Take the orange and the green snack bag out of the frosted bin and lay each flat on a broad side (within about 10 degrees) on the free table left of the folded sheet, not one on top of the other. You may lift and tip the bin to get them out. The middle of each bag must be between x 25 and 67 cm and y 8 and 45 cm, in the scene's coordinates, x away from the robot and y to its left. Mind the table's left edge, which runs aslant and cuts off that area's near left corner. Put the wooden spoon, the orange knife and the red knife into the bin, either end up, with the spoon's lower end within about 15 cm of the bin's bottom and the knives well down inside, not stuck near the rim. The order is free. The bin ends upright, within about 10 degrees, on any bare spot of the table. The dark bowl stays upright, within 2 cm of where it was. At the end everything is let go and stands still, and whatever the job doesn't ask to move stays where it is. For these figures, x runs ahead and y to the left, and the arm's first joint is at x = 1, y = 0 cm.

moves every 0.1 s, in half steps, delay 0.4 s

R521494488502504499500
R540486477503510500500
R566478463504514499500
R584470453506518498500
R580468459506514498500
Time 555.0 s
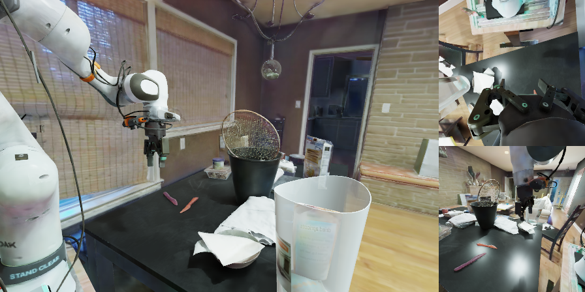C512 R441565435503597478434519573090e378459355

R582464458507514496500
R582462458507514496500
R586460454506514495500
R567468465505510496500
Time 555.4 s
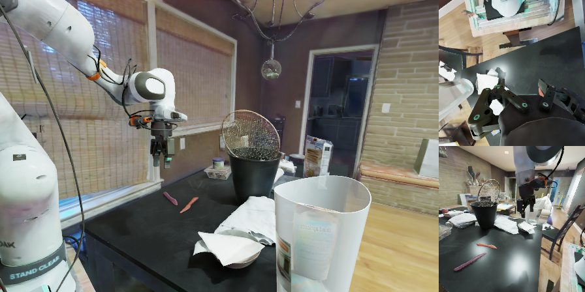C512 R448563431500598479440517578090e378459354

R569468463505510496500
R573468462505510496500
R585464455505514496500
R570470465503510497500
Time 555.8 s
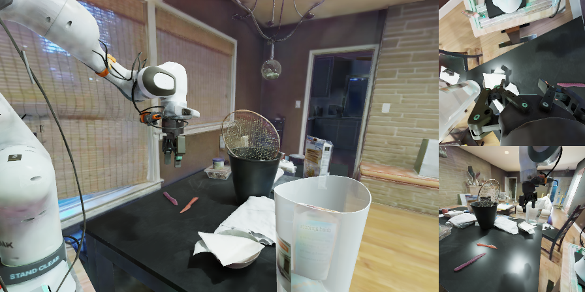C512 R459560425499599483447514584090e379459354

R574472464503510497500
R577472464502512499500
R587470458502514499500
R571476467502510499500
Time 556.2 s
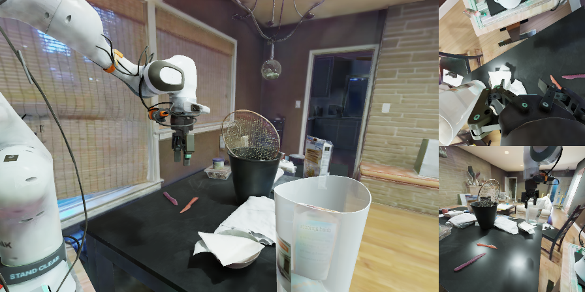C512 R469555418499599487454511588090e380459354

R574476464503510500500
R577474461503510500500
R589470457503514500500
R573474465501510502500
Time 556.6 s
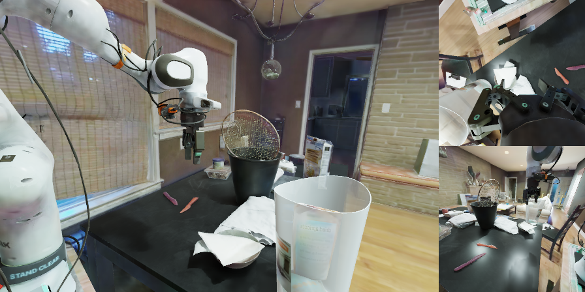C512 R477552414499599490460509591090e381458354

R574476464501510502500
R576476463501512502500
R585472458504514502500
R568476466503510503500
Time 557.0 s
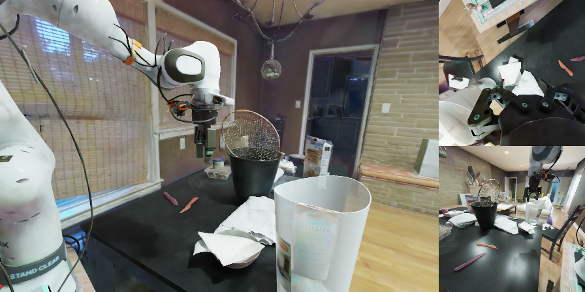C512 R487549409500600492467507594090e385458356

R570478465503512503500
R574480467505512503500
R583478462507516502500
R567482470505512503500
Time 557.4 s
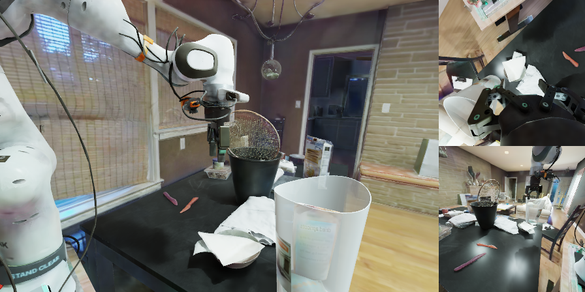C512 R497547403500600494474506596090e390458357

R571484467505512503500
R574484467505512503500
R586482462508514504500
R568486469505510503500
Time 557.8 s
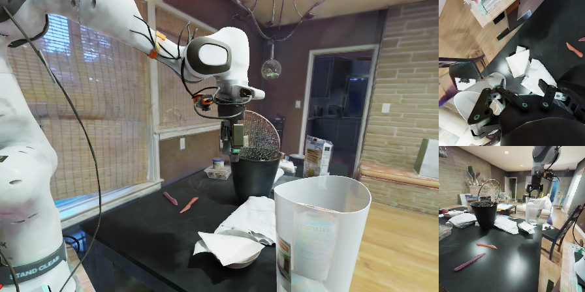C512 R507544397501600496481504598090e395458359

R574486467505510503500
R578486466505512503500
R587484461508514504500
R571486469505510503500
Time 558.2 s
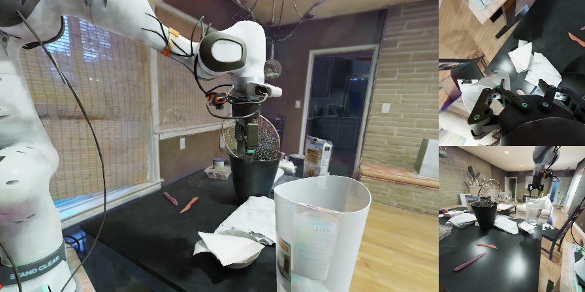C512 R517543392501600499488501599090e401459361

R574486467505512503500
R578486466507512502500
R587484461508514504500
R572486468507510502500
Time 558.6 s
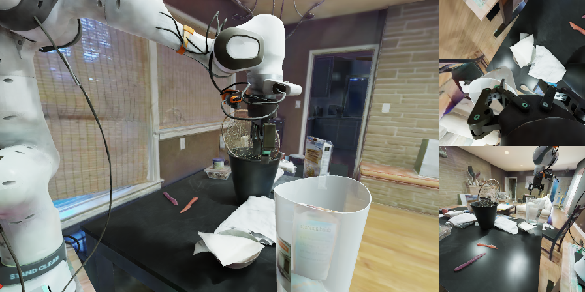C512 R527542386501600502496499600090e408460362

R577486464507510502500
R581486466507512502500
R589482460507514502500
R572486468505510503500
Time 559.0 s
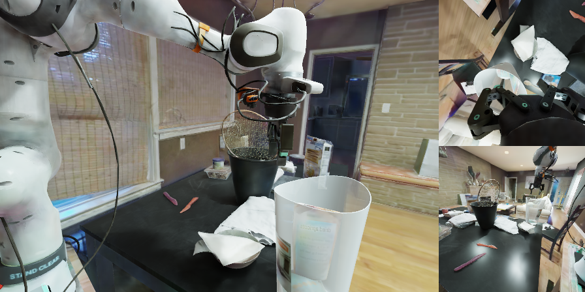C512 R536541381501600504503496600090e416462364

R572488468504510502500
R571488472504510502500
R568486472506510501500
R562486474506510501500
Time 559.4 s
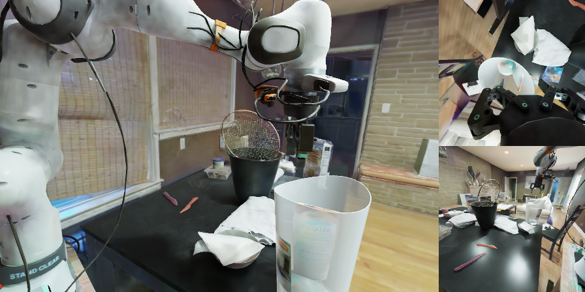C512 R546539376502600507511493599090e425466365

R547488481504506502500
R540488485504506502500
R535488489
R532488489
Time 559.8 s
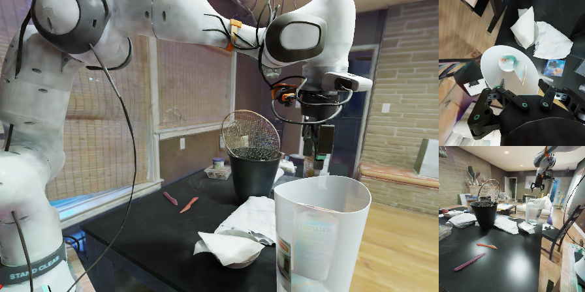C512 R555539371502600509516491598090e432470365

R529488488503504500500
R529490488504504502500
R528490490504506502500
R527490488504506502500
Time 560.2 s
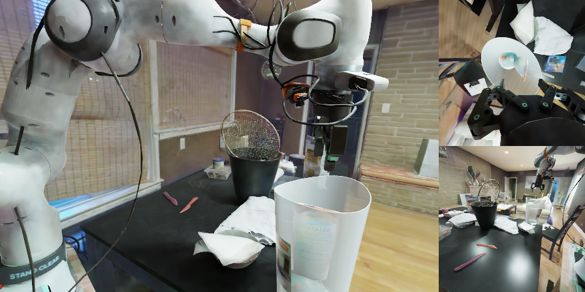C512 R559538369503599510518490598090e437473365

R524490491
R517492496
R512492498
R508492501
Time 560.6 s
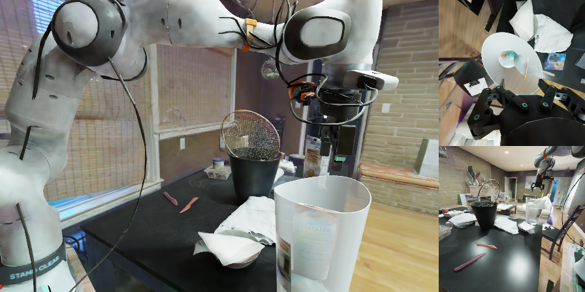C512 R562538367503599511520489597090e440475365

R506490501
R506490501
R504490499
R504492499
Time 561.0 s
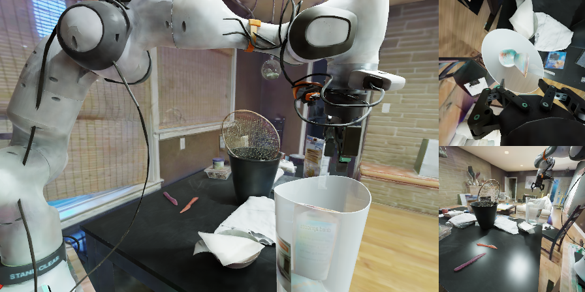C512 R564538366503599511521488597090e442477364

R504492499
R504492499
R504492499
R504492499
R504492499
R504494499
R504496499
hold
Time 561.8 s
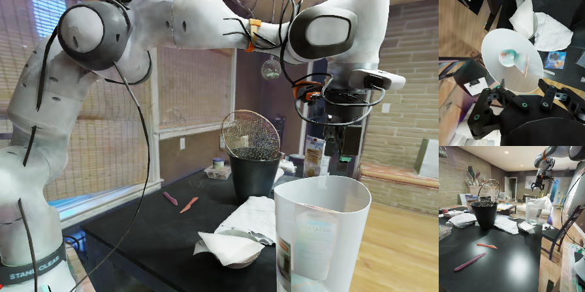C512 R564538367503599511521488597090e443477364

hold
hold
hold
hold
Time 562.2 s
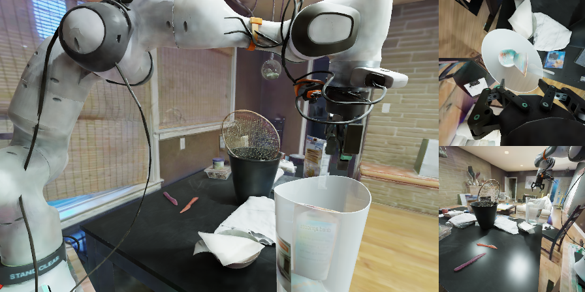C512 R565537366502599512522488597090e443478364

hold
R505530506506500498500
R509558514515500496500
R507558512513498497500
R509576514516496494500
R508582519519494492500
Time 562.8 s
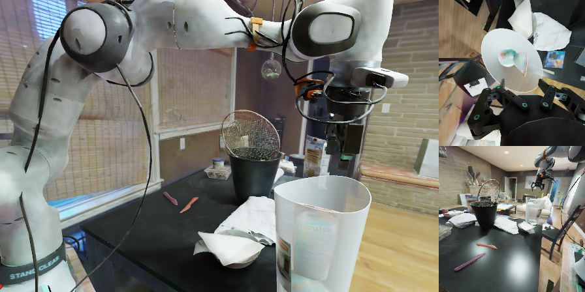C512 R565537367502599512522487597090e444478364

R508588522521494490500
R506594523524494491500
R505598525524494491500
R504592523521496490500
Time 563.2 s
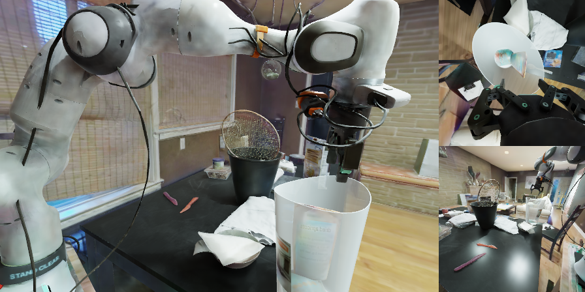C512 R567545368503598519523481595090e445479364

R502592524516496492500
R500592528511496491500
R499588530505496493500
R496586529502496493500
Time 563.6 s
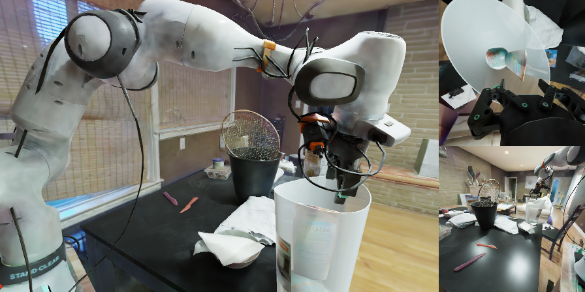C512 R569558372505595531522469592090e447481362

R494570521501496494500
R493558511498496494500
R491544495487494497500
R487534485476494499500
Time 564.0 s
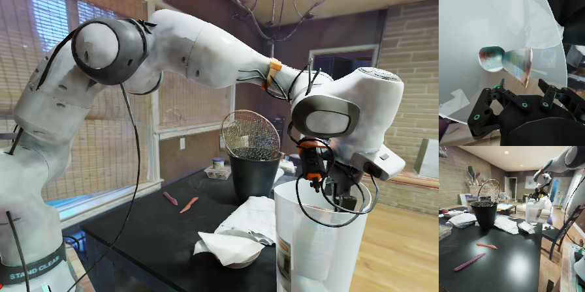C512 R571571375506593536522463590090e449483362

R486526477467494501500
R487522472463496502500
R490514482470498502460
R494510487479498500460
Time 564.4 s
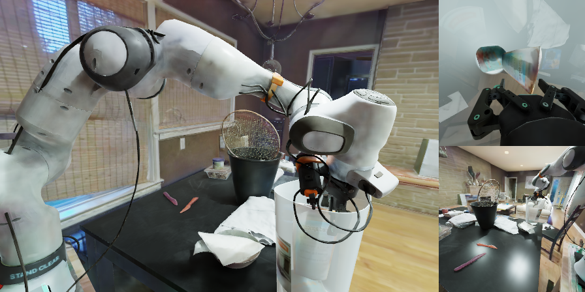C512 R571580376506593535522464591090e451486363

R498506491487500497460
R499506490489500496460
R499506490492500496460
R499506493492498496460
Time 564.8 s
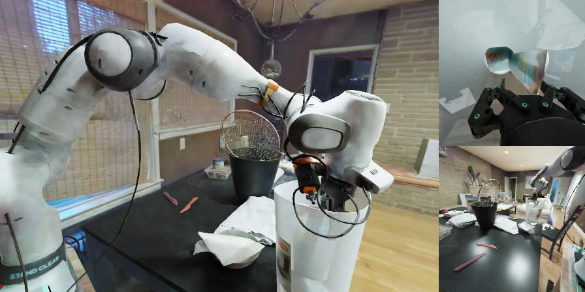C512 R569582374502597523521477595078e451486366

R499506493492498496460
R499506493492498496460
R499506493492498496470
R498506494492498496479
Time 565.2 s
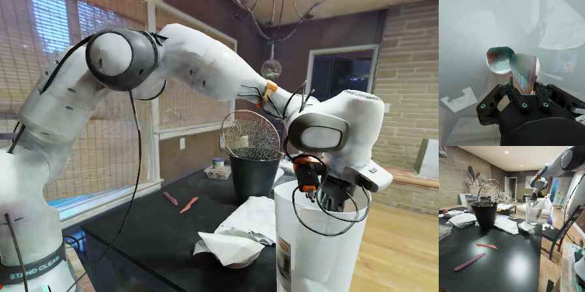C512 R569582373503597522522478595045e451486366

R499506496492498496488
R500504503495498497494
R499504506
R499504506
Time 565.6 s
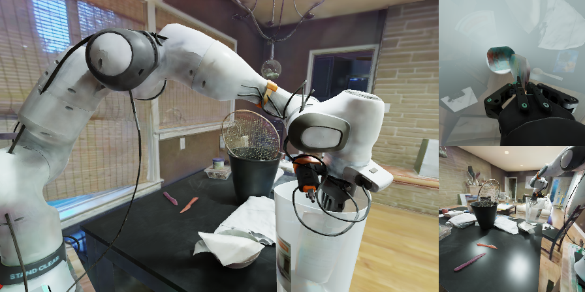C512 R569582373503598521521479595010e451486366

R499504506
R499504506
R499502506
R499502506
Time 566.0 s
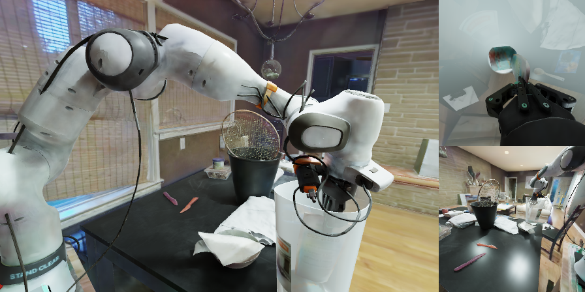C512 R569583372502598520521480596005e451486366

R500502503
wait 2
R497498500
R497494500
R496490498
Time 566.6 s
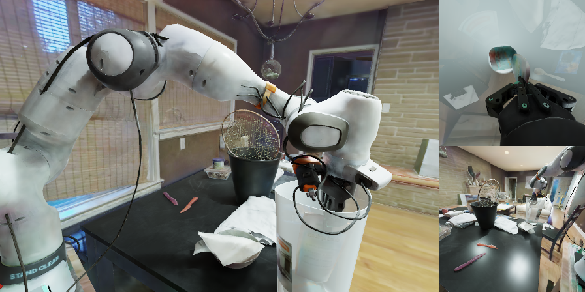C512 R569583372503598519520481596005e451486367

R497484497
R496478495
R496472495
R495466494
R494460492
R494452490
R491446489
R491452492
R489460493
R488470495
R486476496
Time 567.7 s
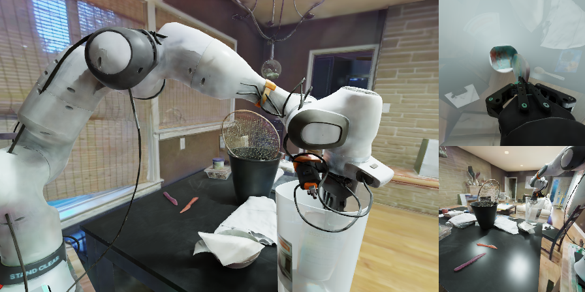C512 R570581371504598519520481596005e451485366

R486478496
R487478497
R487482497
R487484497
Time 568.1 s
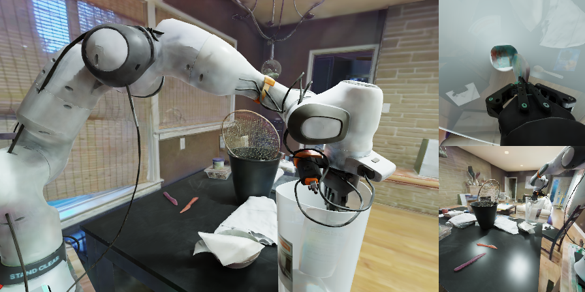C512 R570578371505598518520481596005e450484366

R487486497
R487486497
R489486496
R493490495
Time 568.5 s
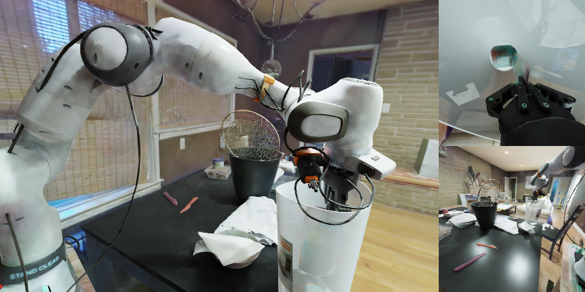C512 R570577371505598519520481596004e449484366

R497494497
hold
hold
hold
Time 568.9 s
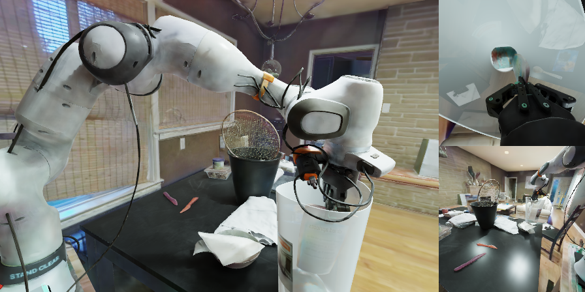C512 R569575371504598518520481596004e449483366

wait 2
R495482497496496501497
R492460496490492501497
R488426495484486500497
R483398498482482500497
R483372501479480500497
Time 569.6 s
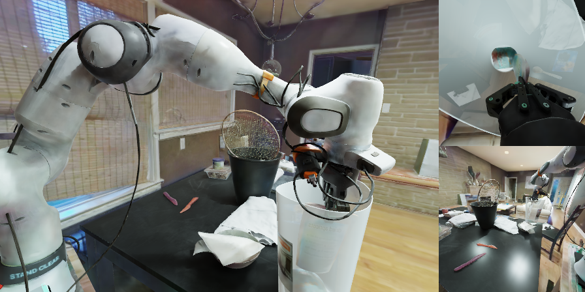C512 R568575371504598518520481596004e448483366

R480358501477478501497
R482348500477480501497
R486346499479480500497
R490346498482480500497
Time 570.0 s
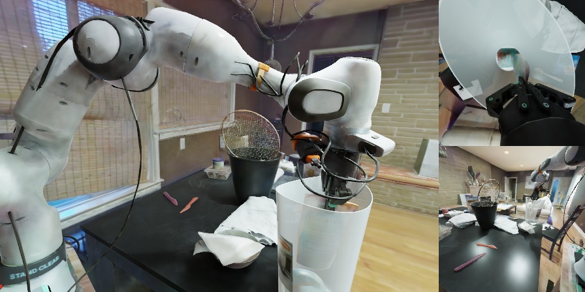C512 R566563369502600510512490599004e446480366

R494346499482480500497
R491352502479476500497
R491356508477474498497
R480372522475472495497
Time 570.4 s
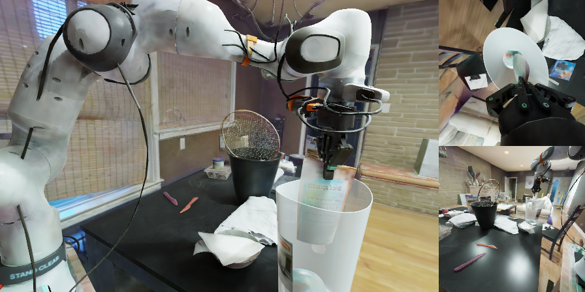C512 R562542368501600500505500600004e442477367

R467386535474470491497
R455416546474470491497
R440436550475472489497
R427452550478472490497
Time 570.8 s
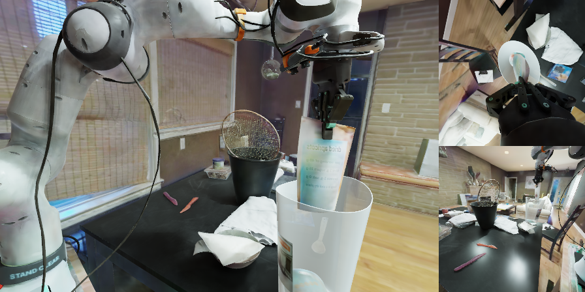C512 R558518367501600490497510599004e441476368

R441478536486478493497
R440486537488478492497
R437492540485478489497
R429490549481476487497
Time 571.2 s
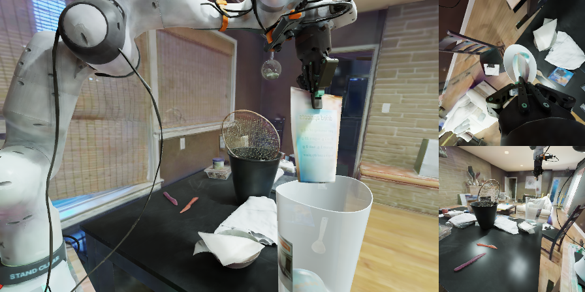C512 R551501374509596475486526596004e433471371

R440496547487480487497
R434502552488478489497
R430510551487478487497
R426514552484478487497
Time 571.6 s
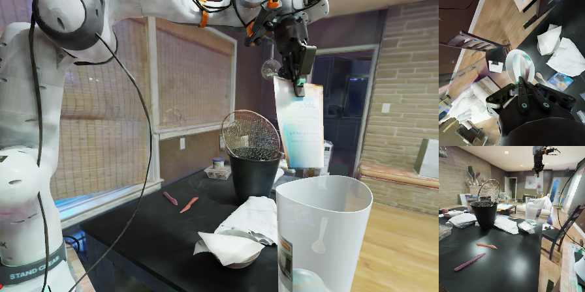C512 R542496377515593468480535592004e421465370

R420528557486478486497
R415538558486478486497
R416548555487478487497
R438542539491480489497
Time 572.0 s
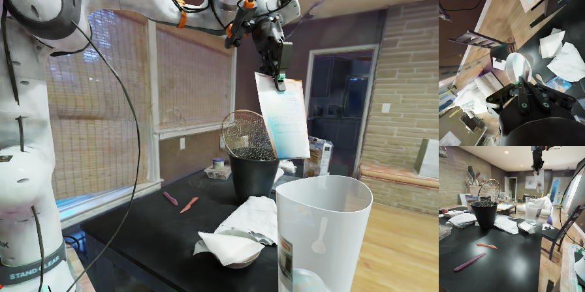C512 R533494383520590462476542588004e411461368

R443548538492482491497
R443552538491482489497
R435558544489482491497
R444552542491482492497
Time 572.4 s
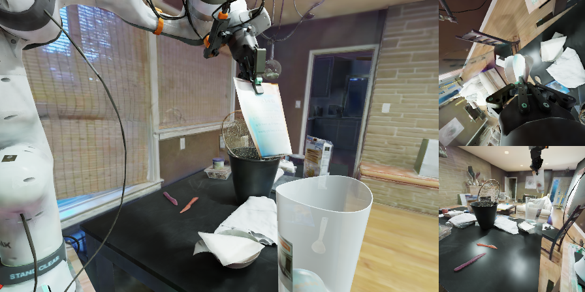C512 R522496390527586457473550582004e400459363

R439552543492482491497
R439552543491482489497
R432556546491480489497
R444548539492482491497
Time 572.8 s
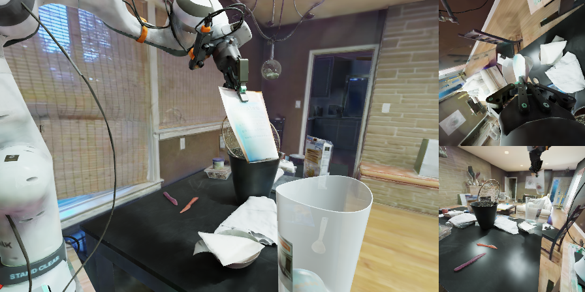C512 R513502395532582454471555578004e392458360

R441550539492482491497
R440550540491482492497
R434556545489482491497
R445548541491484492497
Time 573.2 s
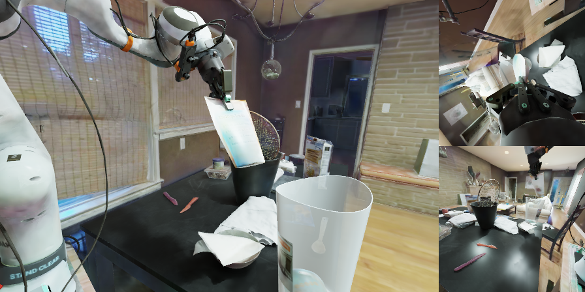C512 R503508400538579451469561573004e386458357

R442550540491482492497
R440550540491482492497
R434554545489482491497
R444546539492484494497
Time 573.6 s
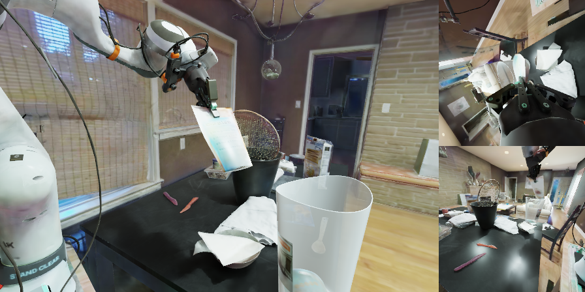C512 R494513405543574449468566568004e382458354

R441546539491484492497
R440548537489484493497
R432552541486482493497
R442544533489484496497
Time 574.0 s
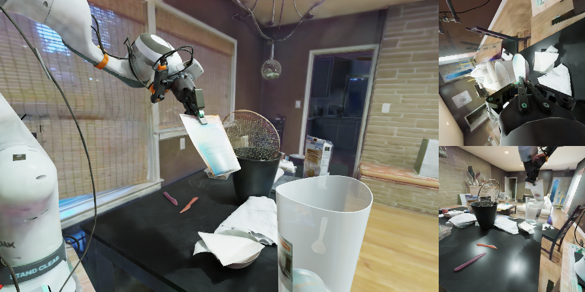C512 R485519411548570447467570563004e378459353

R439544533488486495497
R437544534488486495497
R430550538486486493497
R442544533488486495497
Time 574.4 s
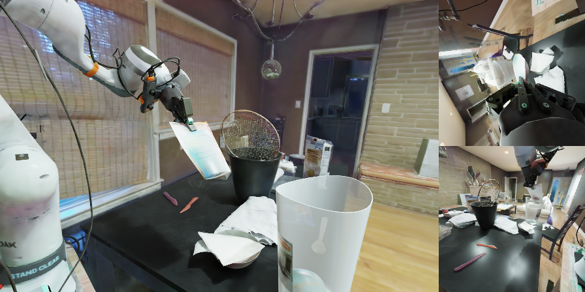C512 R476525417554565447466575558004e377459353

R440548534486488496497
R440550537486488496497
R432556544483486496497
R444550539486488496497
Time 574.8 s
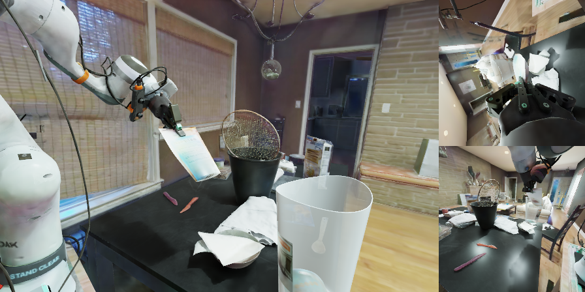C512 R466531422560560447467579551004e375459354

R441556539485488497497
R441560539485488497497
R435566541485488497497
R449556535487490497497
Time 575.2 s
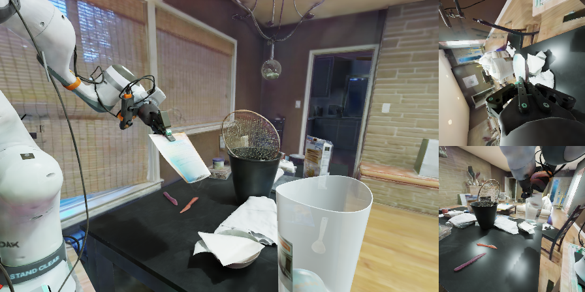C512 R458536426564555447468582546004e376459356

R450562531487490497497
R450568531486492499497
R445578533486490499497
R456566529487492500497
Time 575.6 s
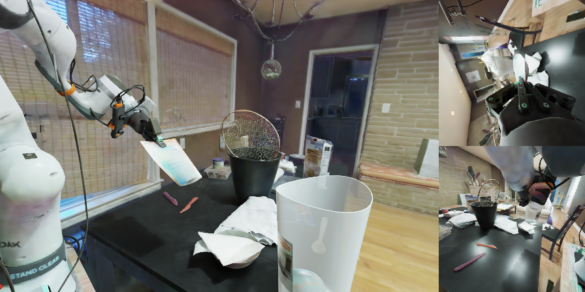C512 R449542431569550447468586541004e378459361

R456572529487492500497
R458578527489494499497
R453588531489494499497
R458576527488496502497
